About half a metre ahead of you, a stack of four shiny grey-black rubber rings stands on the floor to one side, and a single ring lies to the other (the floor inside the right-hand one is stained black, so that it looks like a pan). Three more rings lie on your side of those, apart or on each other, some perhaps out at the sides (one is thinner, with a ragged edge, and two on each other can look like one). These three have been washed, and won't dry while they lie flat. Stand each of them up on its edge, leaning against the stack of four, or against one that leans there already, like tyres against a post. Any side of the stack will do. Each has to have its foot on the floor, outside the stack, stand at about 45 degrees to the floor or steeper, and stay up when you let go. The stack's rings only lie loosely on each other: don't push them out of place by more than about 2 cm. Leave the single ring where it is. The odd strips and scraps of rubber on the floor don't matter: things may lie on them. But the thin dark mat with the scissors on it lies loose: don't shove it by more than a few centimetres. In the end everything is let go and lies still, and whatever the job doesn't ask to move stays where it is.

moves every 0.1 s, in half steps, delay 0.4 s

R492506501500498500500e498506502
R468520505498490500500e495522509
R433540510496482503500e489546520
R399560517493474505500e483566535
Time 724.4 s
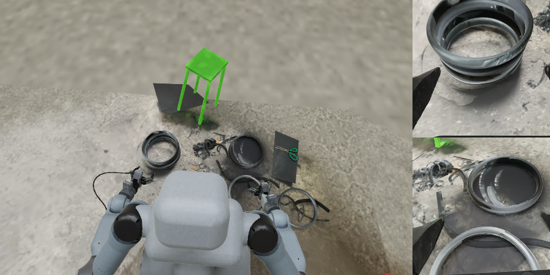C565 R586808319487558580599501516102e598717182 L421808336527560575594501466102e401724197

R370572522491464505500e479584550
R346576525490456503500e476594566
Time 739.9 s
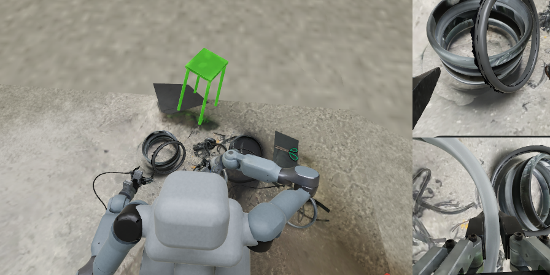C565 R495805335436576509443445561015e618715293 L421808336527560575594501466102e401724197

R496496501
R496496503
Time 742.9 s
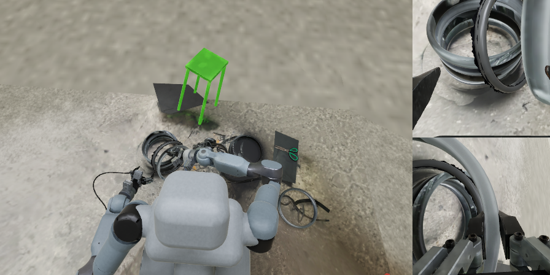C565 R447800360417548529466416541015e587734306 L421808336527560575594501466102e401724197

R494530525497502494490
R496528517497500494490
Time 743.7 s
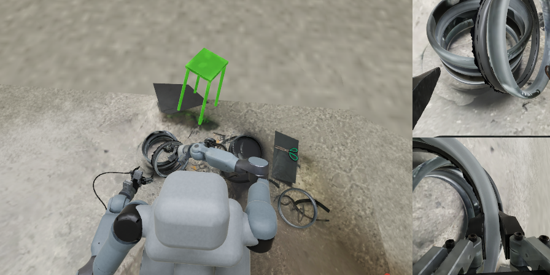C565 R440811369419552528463418544015e573737310 L421808336527560575594501466102e401724197

R502502502
hold
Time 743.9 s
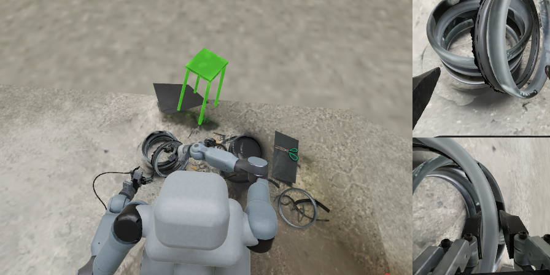C565 R439811369419552527463418544039e573737310 L421808336527560575594501466102e401724197

R502504502
hold
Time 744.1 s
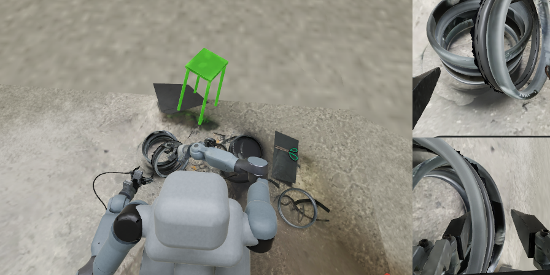C565 R439811369419552527463419544047e573737310 L421808336527560575594501466102e401724197

R507496495
R514490488
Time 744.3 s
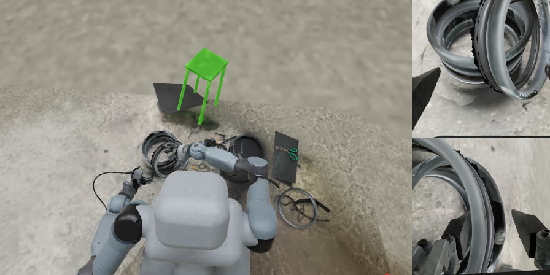C565 R439811369419552527463419544047e573736310 L421808336527560575594501466102e401724197

R522476474
R529468465
R520446471
R511428480
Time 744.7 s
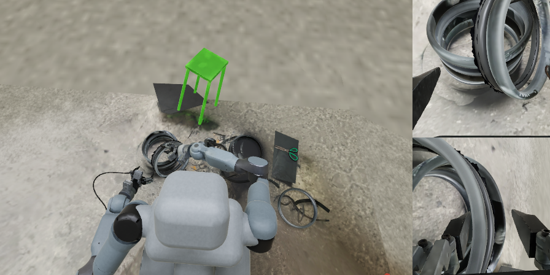C565 R440810369419552528462419544047e574736310 L421808336527560575594501466102e401724197

R499428492
R497444496
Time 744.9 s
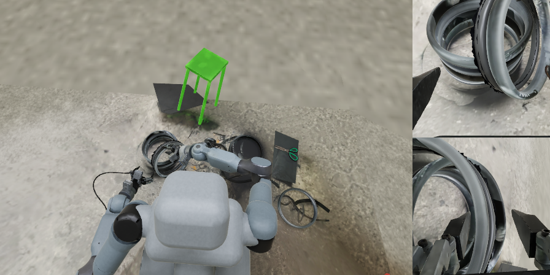C565 R444807365420553528462419545047e579735309 L421808336527560575594501466102e401724197

R499472496
R502490500
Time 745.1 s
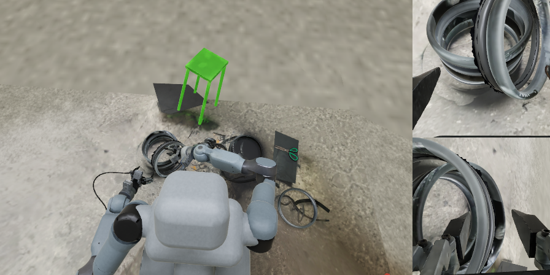C565 R446801363420553527462419545047e583733309 L421808336527560575594501466102e401724197

hold
hold
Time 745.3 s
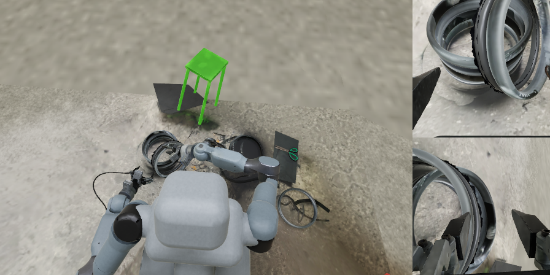C565 R445796363420553527462419545047e585732310 L421808336527560575594501466102e401724197

hold
hold
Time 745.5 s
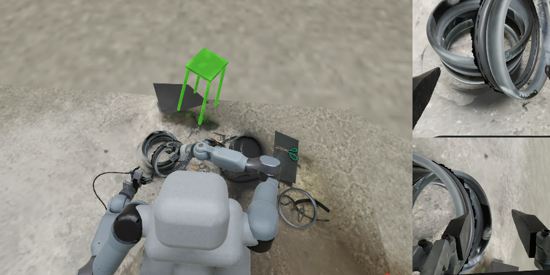C565 R445794363419552527462419544047e585731310 L421808336527560575594501466102e401724197

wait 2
R511506504500502500500e505506491
R545526517498506498500e522518472
R598558532493512497500e542530447
R656594541491518491500e563538420
R716630534487522484500e575538394
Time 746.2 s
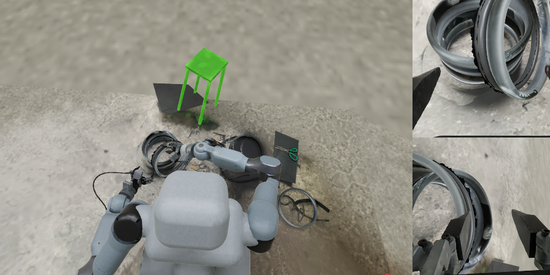C565 R446794363419552528462419544047e586731309 L421808336527560575594501466102e401724197

R769654510484524476500e584530374
R676600499489516483500e550514419
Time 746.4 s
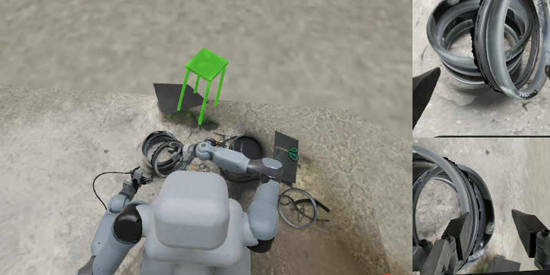C565 R454798366421553529464420547047e590734304 L421808336527560575594501466102e401724197

R702606473487514480500e552504413
R789626432483512468500e568494378
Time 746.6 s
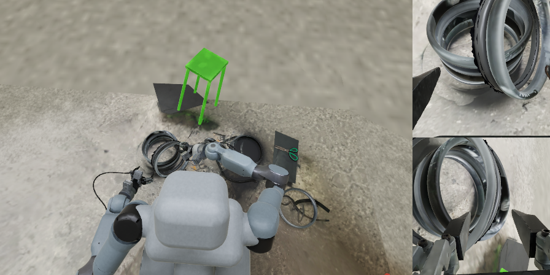C565 R469807369424557532463422551047e596737297 L421808336527560575594501466102e401724197

R744612445485516470500e557488406
R744590416483512470500e549476412
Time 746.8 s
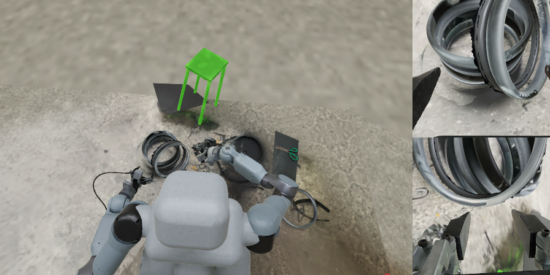C565 R500825369434567535460430559047e604740284 L421808336527560575594501466102e401724197

R805580366478504463500e558460392
R761570393481508467500e546462420
